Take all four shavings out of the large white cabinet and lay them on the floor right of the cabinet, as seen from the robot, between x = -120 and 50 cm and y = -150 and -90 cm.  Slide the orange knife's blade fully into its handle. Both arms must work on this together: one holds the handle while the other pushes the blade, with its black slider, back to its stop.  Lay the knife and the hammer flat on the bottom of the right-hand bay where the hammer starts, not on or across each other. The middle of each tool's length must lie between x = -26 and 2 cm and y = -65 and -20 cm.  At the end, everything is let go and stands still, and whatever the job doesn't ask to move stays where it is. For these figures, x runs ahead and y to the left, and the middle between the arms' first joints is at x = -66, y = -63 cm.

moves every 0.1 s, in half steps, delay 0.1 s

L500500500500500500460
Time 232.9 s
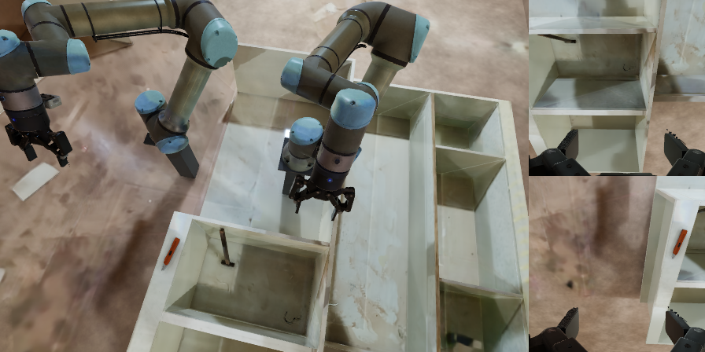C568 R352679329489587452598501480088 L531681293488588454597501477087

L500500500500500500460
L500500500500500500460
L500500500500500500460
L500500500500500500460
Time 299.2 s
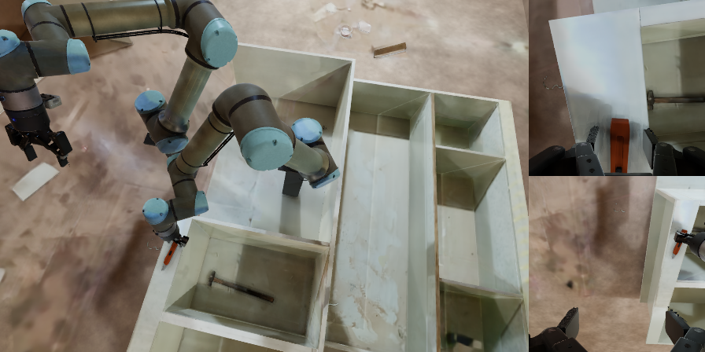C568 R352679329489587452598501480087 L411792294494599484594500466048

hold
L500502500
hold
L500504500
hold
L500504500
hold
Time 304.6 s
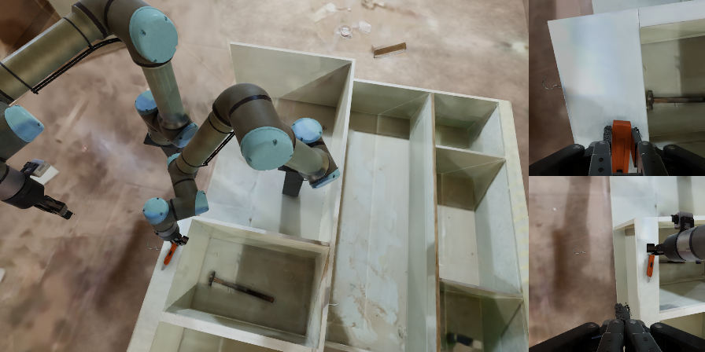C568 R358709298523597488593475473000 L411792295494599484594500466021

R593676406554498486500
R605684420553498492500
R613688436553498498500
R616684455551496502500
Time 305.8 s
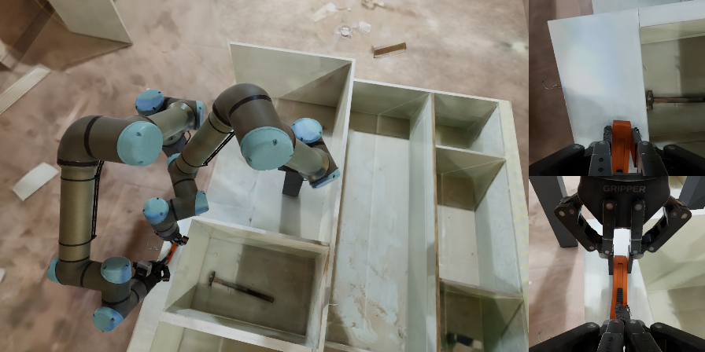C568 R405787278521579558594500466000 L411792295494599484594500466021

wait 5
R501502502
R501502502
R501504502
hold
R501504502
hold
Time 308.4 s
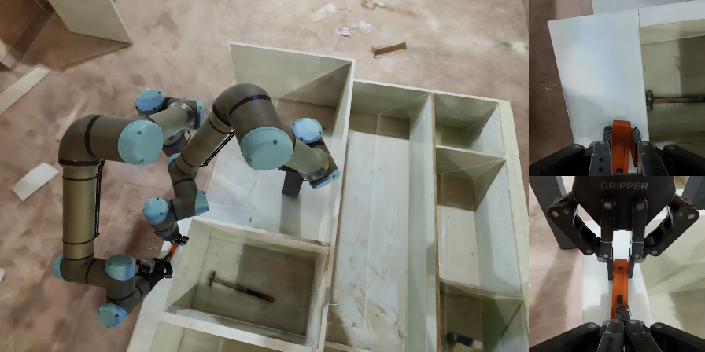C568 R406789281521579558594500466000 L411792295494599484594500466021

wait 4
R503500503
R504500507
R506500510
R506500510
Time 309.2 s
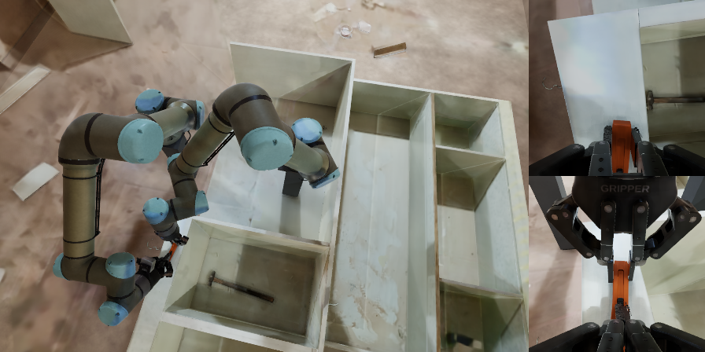C568 R406789282521579558594500466000 L411792295494599484594500466021

R506500510
R505500512
R505500512
R505500512
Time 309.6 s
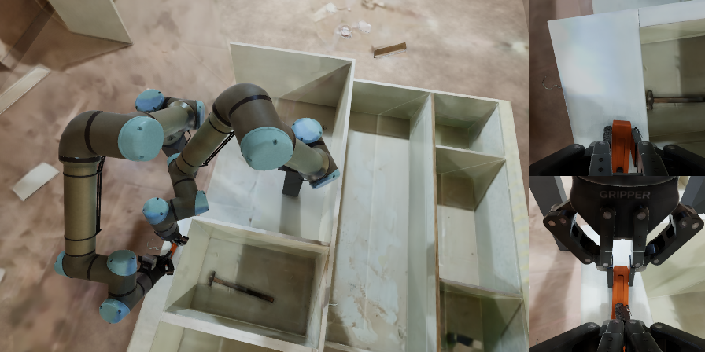C568 R407789284521579558594500466000 L411792294494599484594500466021

R505500509
R506500510
R506500510
R505500512
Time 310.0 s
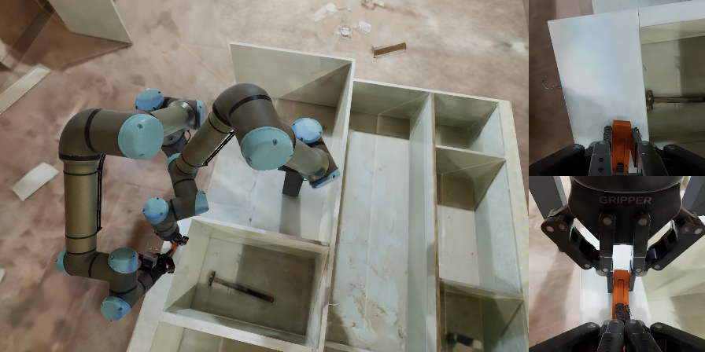C568 R407789286521579558594500466000 L411792294494599484594500466021

R505500512
R505500512
R504500507
R504500507
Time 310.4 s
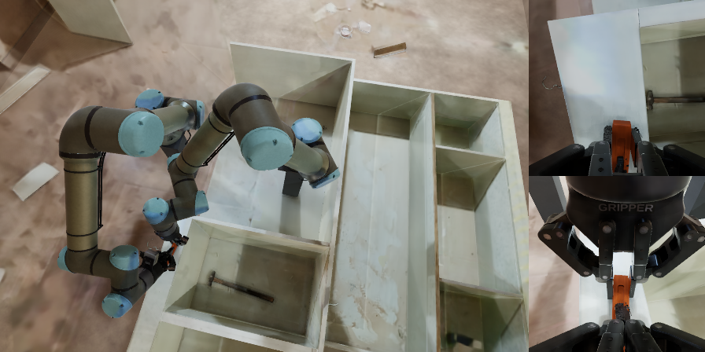C568 R408789287521579558594500466000 L411792295494599484594500466021

R502500506
R504500507
R504502505
R504502507
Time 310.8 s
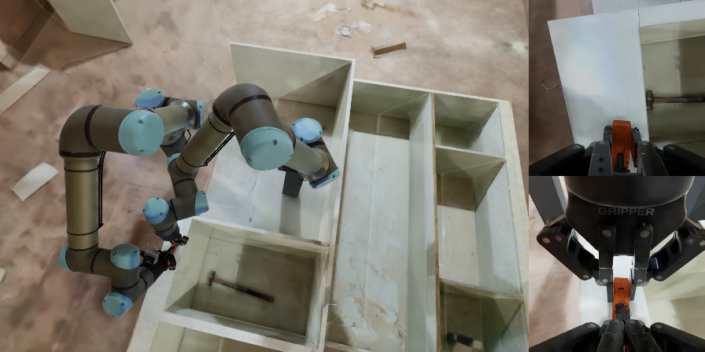C568 R408789288521579558594500466000 L411792295494599484594500466021

R505500509
R505500509
R505500509
R506502510
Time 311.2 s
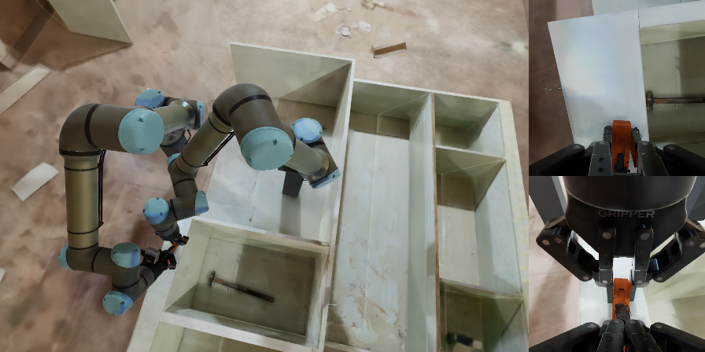C568 R408789289521579558594500466000 L411792295494599484594500466021

R505502512
R505500512
R500500500500500500500
L497498497
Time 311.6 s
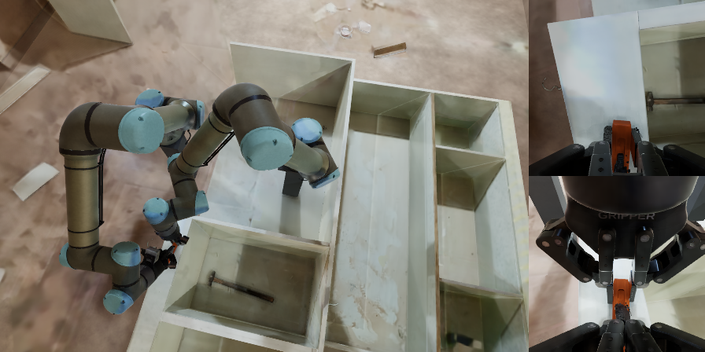C568 R409788289520579557594500466000 L411792295494599485594500466021

L497498497
hold
hold
hold
hold
R502502499502500499500
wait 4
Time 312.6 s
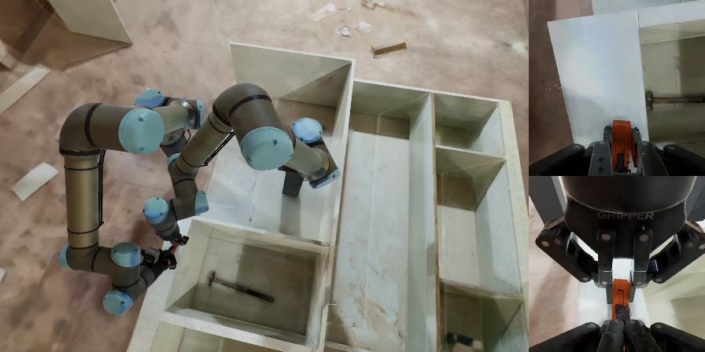C568 R409788289521579558594500466000 L411792295494599484594500466021

hold
R501502504
R502502506
R504502507
R504502507
R502502509
R503500510
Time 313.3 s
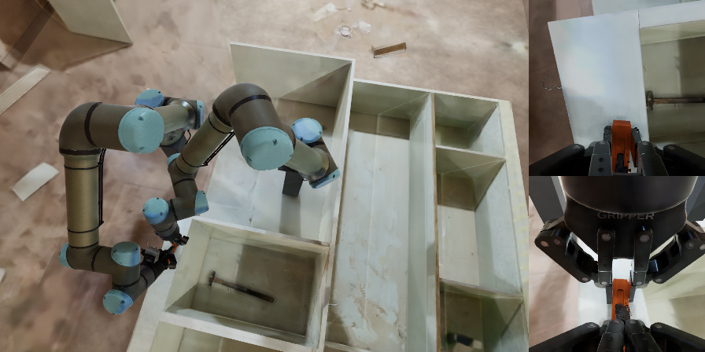C568 R409788289521579557594500466000 L411792295494599484594500466021

R505500512
R505500512
R505502512
R503502510
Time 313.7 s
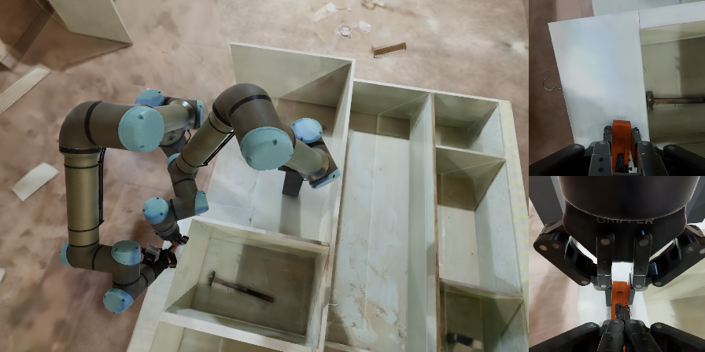C568 R409788290521579557594499466000 L411792295494599484594500466021

R503502510
R500500500500500500500
R500500500
hold
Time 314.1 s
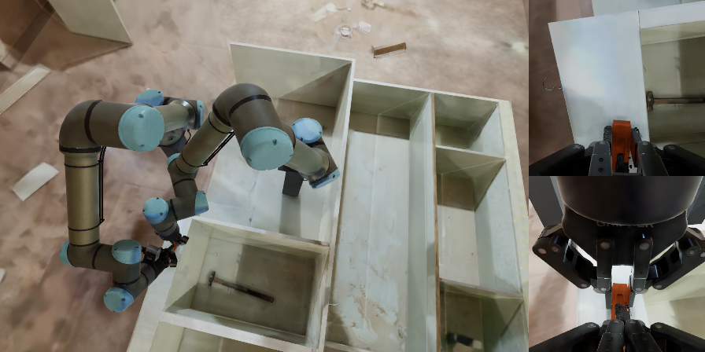C568 R409788290521579557594499466000 L411792295494599484594500466021

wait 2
R500496500
R500492500
R492482496
R485474489
R465452483497504503500
R453438482494506502500
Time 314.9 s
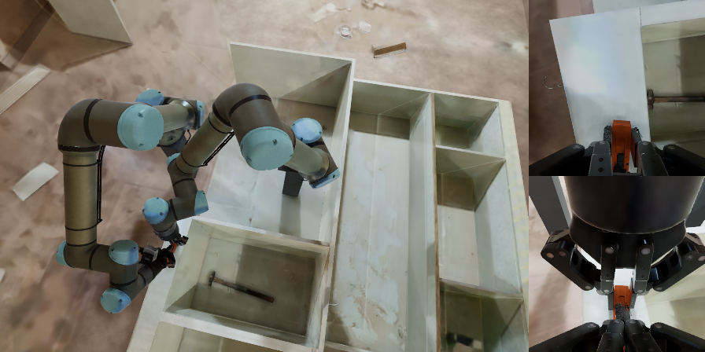C568 R408785289521579557594499466000 L411792294494598484594500466021

R432416487491510505500
R421408493490510506500
R410402502488512507500
R410404511488514507500
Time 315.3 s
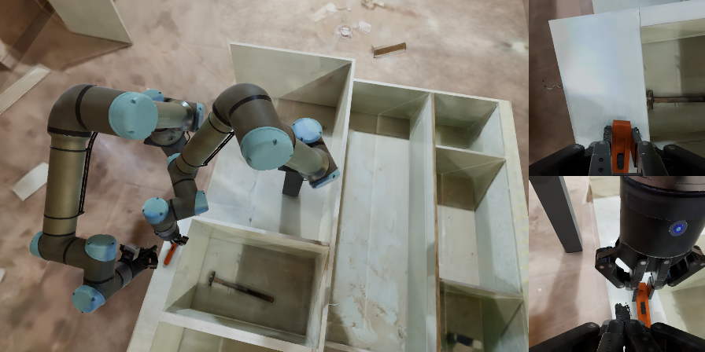C568 R396771287522583552592500461000 L411792294494599484594500466021

R409406519490514506500
R409406522490512506500
R408410527490512506500
R409410529490512506500
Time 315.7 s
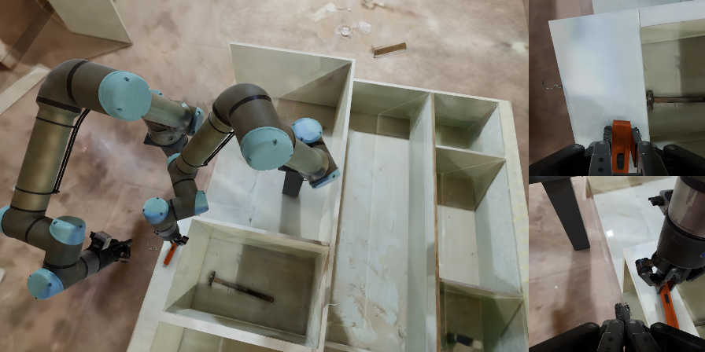C568 R379754290522587544588501453000 L411792295494599484594500466021

R408412533490512506500
R409412535490512506500
R407412536488512507500
R409414537491512508500
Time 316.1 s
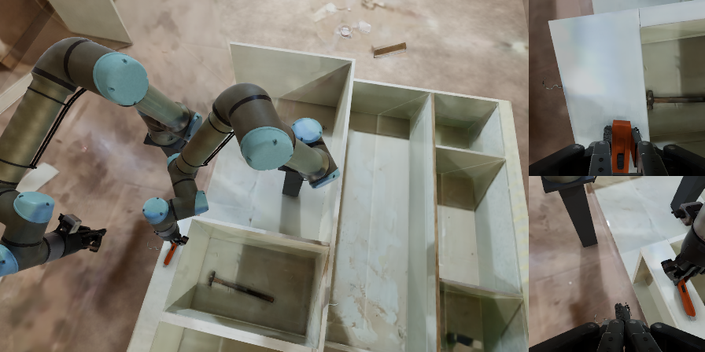C568 R363739296522591536585501447000 L411792295494599484594500466021

R407414539491510508500
R406414540490512506500
R407414542490512506500
R407416542490512506500
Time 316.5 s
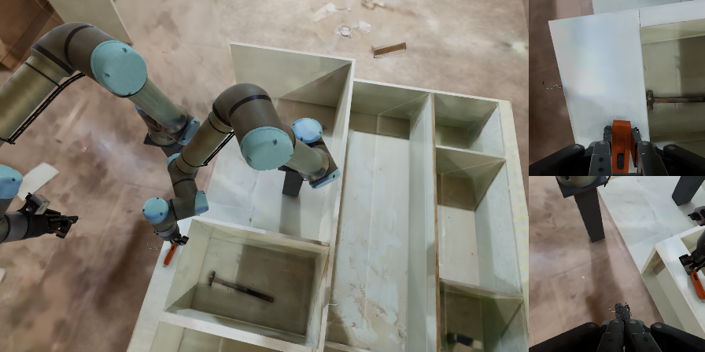C568 R346724303520593529580501441000 L411792295494599484594500466021

R408416543492510506500
R408416546490510506500
R417424541491510505500
R427436538491508505500
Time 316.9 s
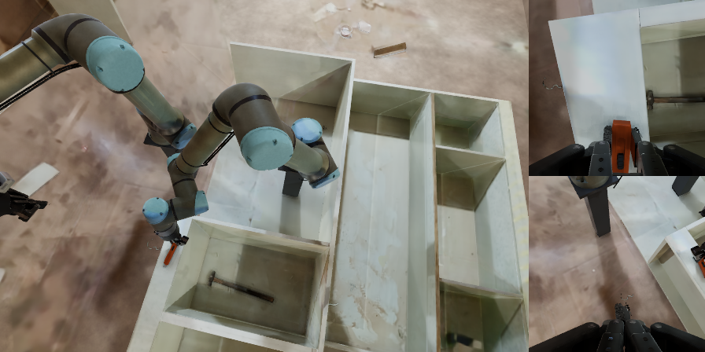C568 R330709311519596523576501435000 L411792295494599484594500466021

R460462521497504503500
R482482510
hold
hold
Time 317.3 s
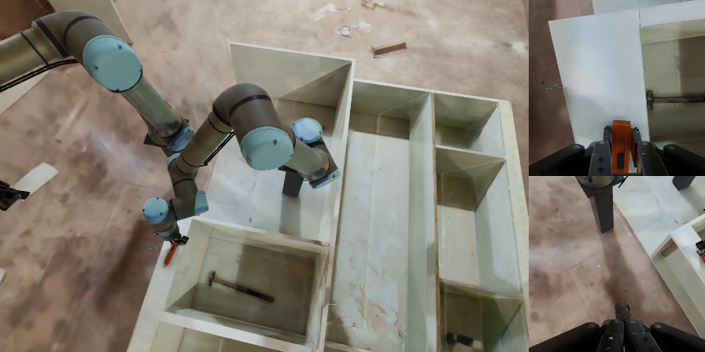C568 R323703315518596520575500433000 L411792295494599484594500466021

hold
L507486502
L511474504500498500490
L526446507501490504490
L535430507504484507490
L553414510506474510490
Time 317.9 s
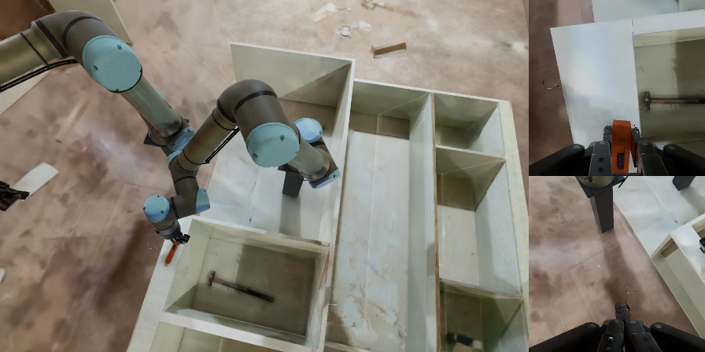C568 R323703315518596520575500433000 L414786295494599484595501469021

L560412510510466512490
L565418509510460515490
L562428505510460515490
L558440506512460514490
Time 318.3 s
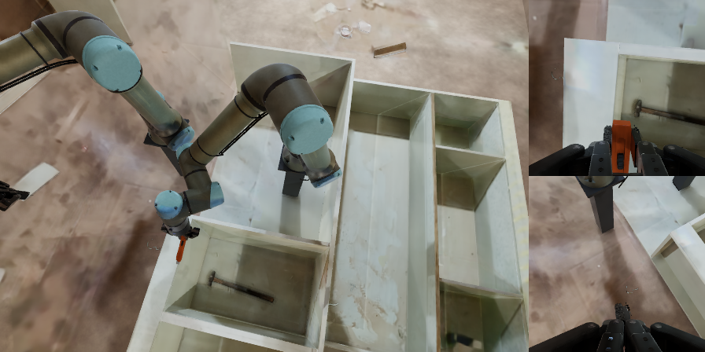C568 R323703315518596520575500433000 L425772297489599488599510490021

L558444506512460514490
L556450508512460514490
L555452509512460514490
L546460508512464511490
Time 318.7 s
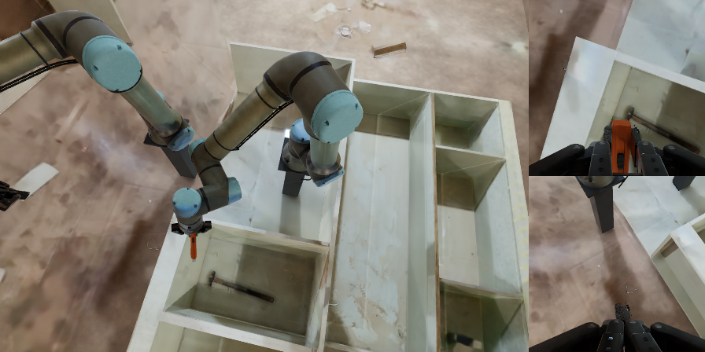C568 R323703315518596520575500433000 L435763299484598492597518516021

L540466508511468509490
L524480504505482506490
L510490502503492503490
hold
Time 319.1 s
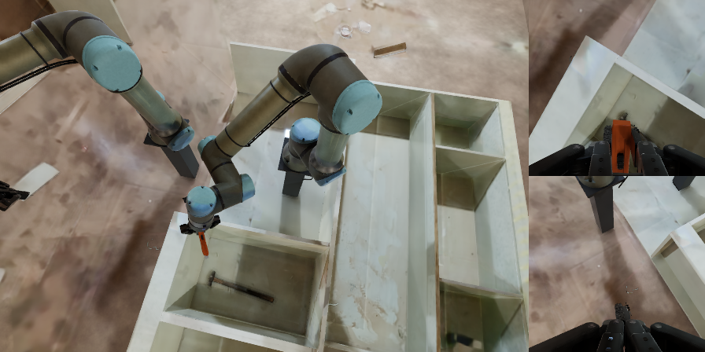C568 R323703315518596520575500433000 L442758300480598495592521534021

hold
hold
L499496498
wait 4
L500502497500498500490
L503512485502490499490
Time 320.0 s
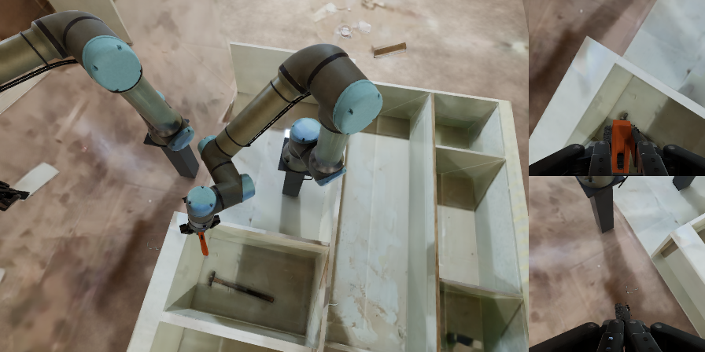C568 R323703315518596520575500433000 L442757300480598495592521534021

L506528466503478497490
L510546447506466495490
L517562433509456495490
L524576420510446494490
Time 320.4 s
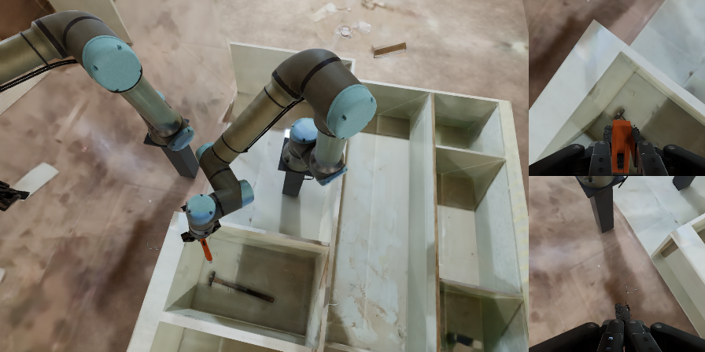C568 R323703315518596520575500433000 L443762293482598494586518547021

L535592408510438494490
L544608400512430493490
L560624395514424491490
L573638394514418491490
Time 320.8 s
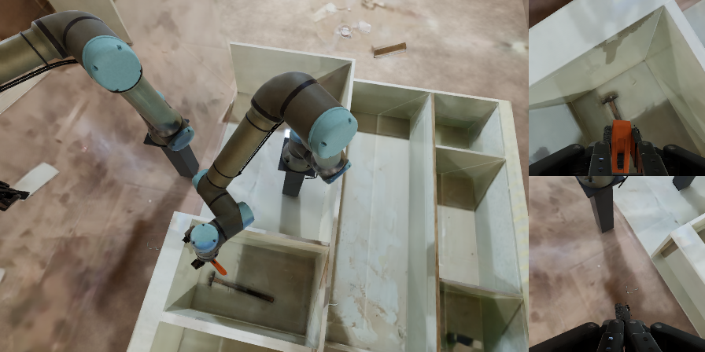C568 R323703315518596520575500433000 L449779277488599496562511578021

L590650396512414490490
L604660403512410490490
L617668409513408487490
L628674422511408488490
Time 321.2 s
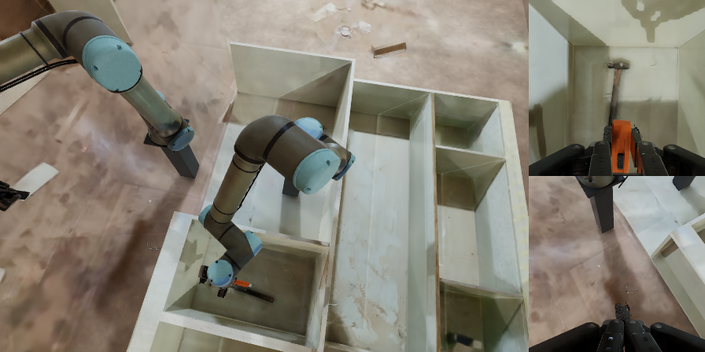C568 R323703315518596520575500433000 L465806258495600499513501599021

L638678437511410488490
L643678456511412488490
L646676472510416487490
L643668487510420487490
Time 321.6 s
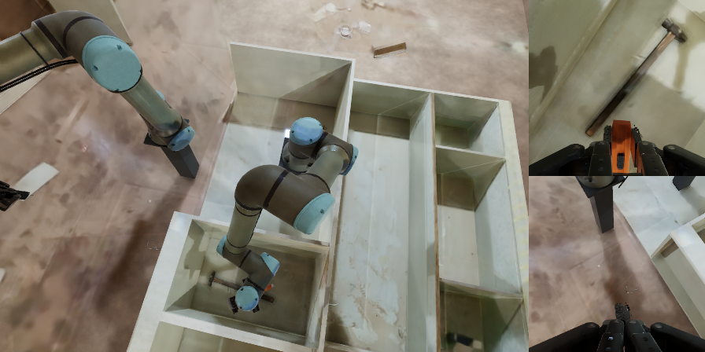C568 R323703315518596520575500433000 L490837247502600505457496590021

L636658501508424488490
L628646513507430489490
L615632521507438489490
L600612526505448491490
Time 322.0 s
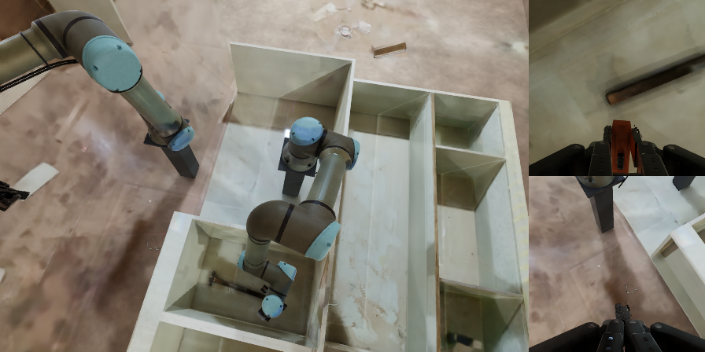C568 R323703315518596520575500433000 L514864247505599512421497561021

L579590525505458491490
L559568524502470493490
L537542516502482496490
L518520509502492499490
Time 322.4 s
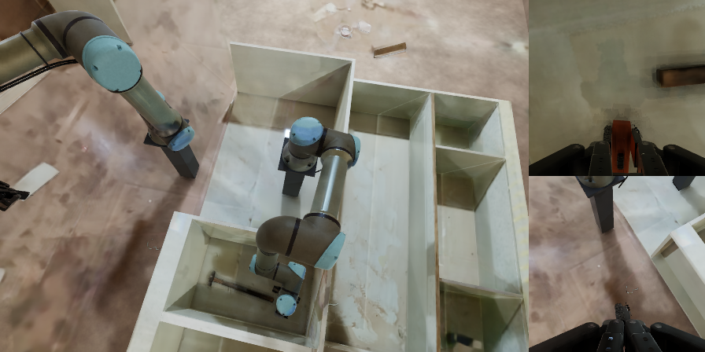C568 R323703315518596520575500433000 L527880251506599516408500540021

L505506503
L501504504
L501504504
L501504504
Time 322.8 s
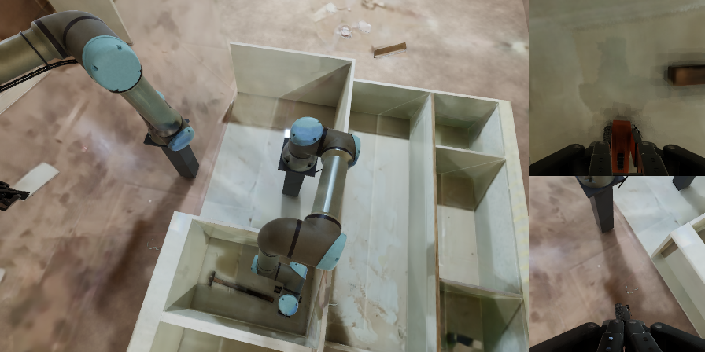C568 R323703315518596520575500433000 L528881251506598516407500538021

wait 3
L500504500
L500506500
L500510500
L500510500
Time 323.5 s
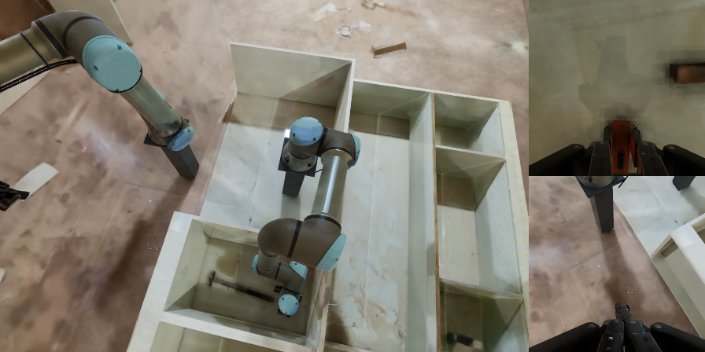C568 R323703315518596520575500433000 L529882252506598517407500538021

L499506498500500500522
L499502498500500500522
L499500498500500500522
L500500500500500500513
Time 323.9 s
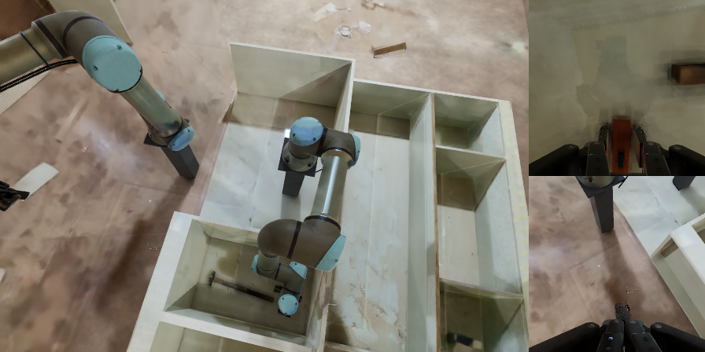C568 R323703315518596520575500433000 L529883252507598517407500537035

hold
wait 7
L496486498
L490472498
L481442495
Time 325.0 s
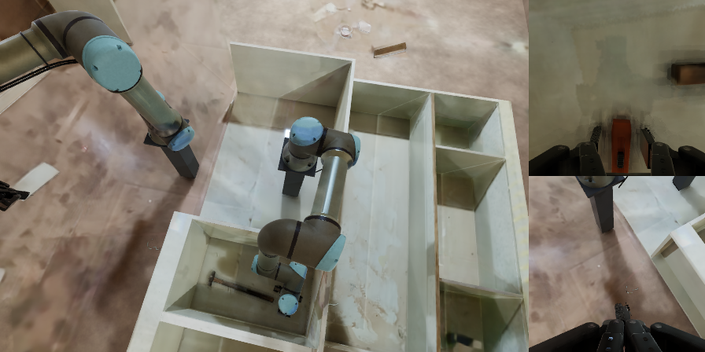C568 R323703315518596520575500433000 L528882252507598517407500537042

L474424493
L468396493
L466382497500502503500
L467370501498502504508
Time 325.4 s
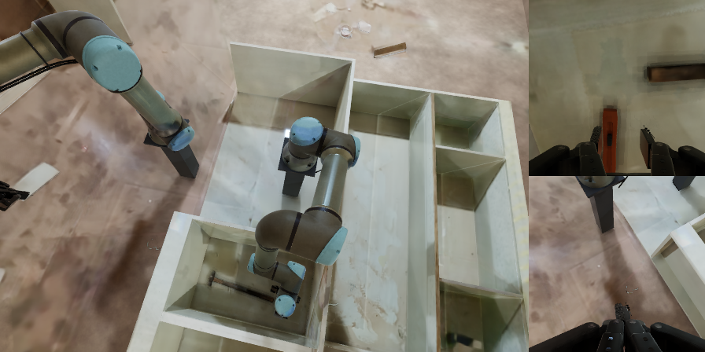C568 R323703315518596520575500433000 L524868251506598517407500537042

L470368504500502506508
L476368509500504506513
L482368513501504507506
L490370516502506509510
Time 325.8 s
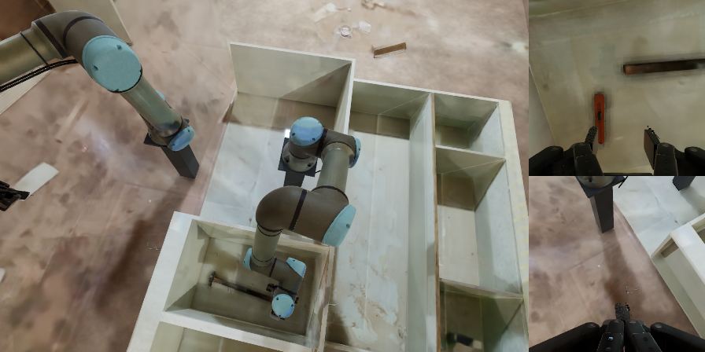C568 R323703315518596520575500433000 L519845253504599517408497539053

L493368516502506512505
L503368519502508514505
L510368518501510517500
L521370516501512520500
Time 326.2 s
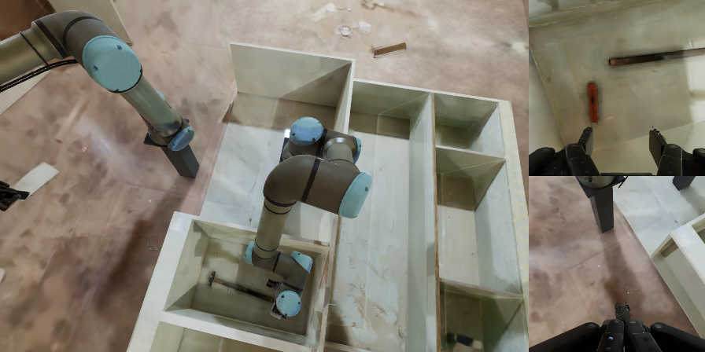C568 R323703315518596520575500433000 L518821256497598518410489543061

L526372512499512524500
L538374508498514528500
L545376501494516531500
L556380492490518532500
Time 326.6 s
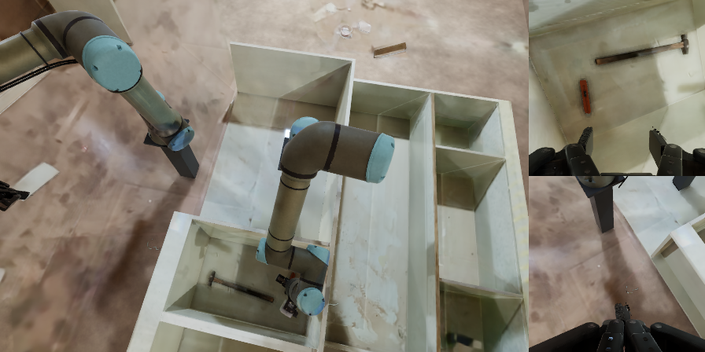C568 R323703315518596520575500433000 L523799258483597519417476550061

L562384484487518534500
L572392476481518534500
L578396471479518534500
L584402469474516532500
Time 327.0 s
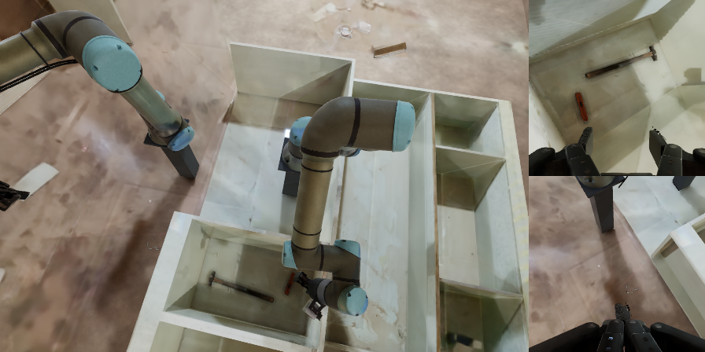C568 R323703315518596520575500433000 L535779255465593514430464561061

L590406467473516530500
L594412468468514527500
L597414466465514524500
L589426472469510519500
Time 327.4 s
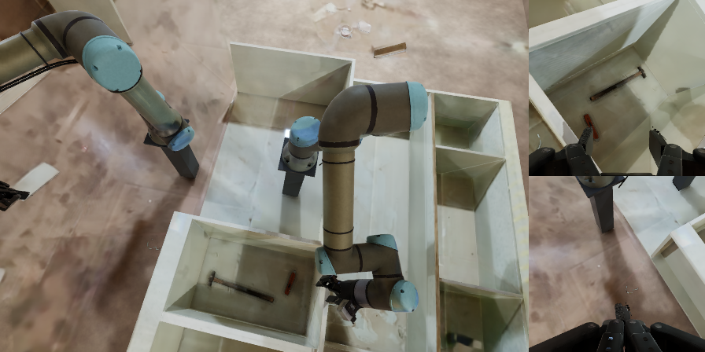C568 R323703315518596520575500433000 L551763250449586502443465574061

L582438476473508515500
L548466489485504507500
L522484495493502504500
hold
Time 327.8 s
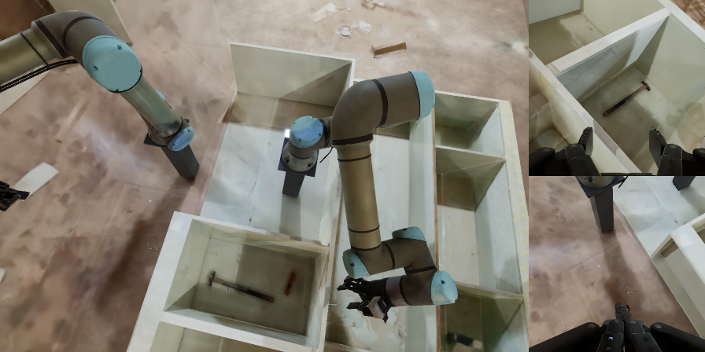C568 R323703315518596520575500433000 L563753246442581492449472581061

hold
L502506496
L509524482498506501500
L518552462495510504500
L531582443492516506500
L540612433489518509500
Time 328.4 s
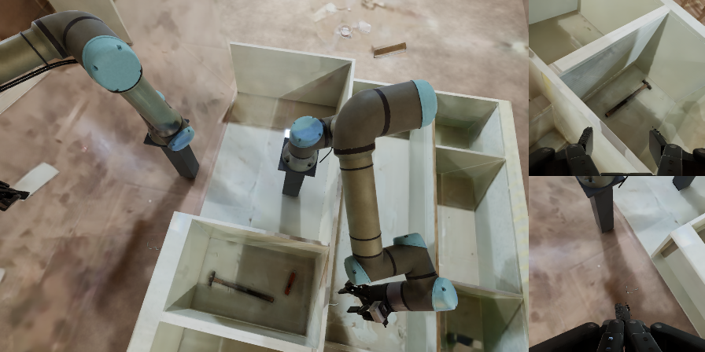C568 R323703315518596520575500433000 L565759242441580493453472584061

L549642428488522510500
L553670429486522512500
L555698438485524513500
L555716451482524515500
